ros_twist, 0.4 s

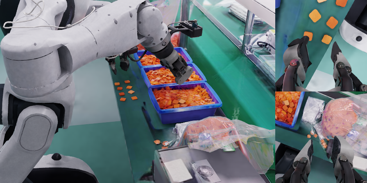R 380 -283 300, 53 21 -82, 36 -93 0, 36. L 252 231 67, 16 -29 -94, -90 -43 -2, 38. Camera 107 -1176 787, 14 85 -51, 99 -16 0

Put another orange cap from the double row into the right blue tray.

right_twist: {linear: {x: 0.000, y: 0.000, z: 0.000}, angular: {x: 0.00, y: 0.00, z: 0.00}}
right_gripper: {position: 0.037}
left_twist: {linear: {x: -0.021, y: -0.004, z: -0.052}, angular: {x: 0.05, y: 0.08, z: -0.14}}
left_gripper: {position: 0.038}
